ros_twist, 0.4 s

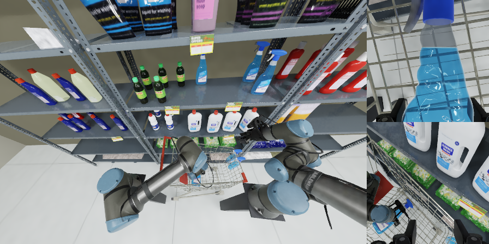R 324 -313 -134, 40 41 -82, 72 -69 0, 50. L 243 -47 -784, 5 17 -98, -7 -98 -17, 77. Camera -81 -12 479, 65 11 -75, 9 -99 -7

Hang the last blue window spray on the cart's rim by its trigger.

right_twist: {linear: {x: 0.000, y: 0.000, z: 0.000}, angular: {x: 0.00, y: 0.00, z: 0.00}}
right_gripper: {position: 0.050}
left_twist: {linear: {x: 0.000, y: 0.001, z: 0.004}, angular: {x: 0.00, y: 0.00, z: 0.00}}
left_gripper: {position: 0.037}
